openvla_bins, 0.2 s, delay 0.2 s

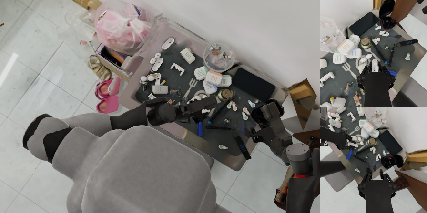R 341 76 1133, -17 -28 94, 92 -39 5, 28. L 172 14 1242, 65 -5 76, 25 96 -15, 21. Camera 1268, 0 -15 -99

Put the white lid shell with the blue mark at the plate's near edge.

128 128 128 128 128 128 98 128 128 129 128 128 128 39
